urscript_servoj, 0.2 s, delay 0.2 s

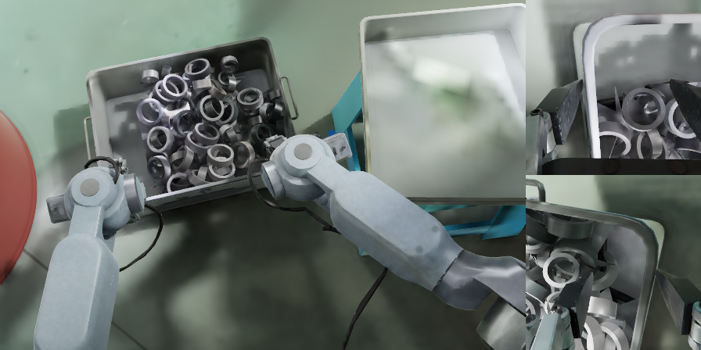R joints -35 79 -20 71 118 27 57, 545 -32 101, 41 6 -91, -88 -23 -42, 55. L joints 52 -70 -14 -81 -113 -17 -62, 527 256 111, 39 2 -92, 92 8 40, 72. Camera 105 61 1195, 36 -5 -93, -15 -99 0
servoj([-0.6151, 1.3728, -0.3459, 1.2373, 2.0562, 0.4694, 0.9978]) # right
rq_move(116) # right
servoj([0.9049, -1.2147, -0.2480, -1.4140, -1.9793, -0.2968, -1.0826]) # left
rq_move(74) # left

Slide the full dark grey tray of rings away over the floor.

servoj([-0.5881, 1.3742, -0.3350, 1.2360, 2.0522, 0.4618, 0.9581]) # right
rq_move(123) # right
servoj([0.8745, -1.2160, -0.2507, -1.4060, -1.9723, -0.2962, -1.0589]) # left
rq_move(77) # left
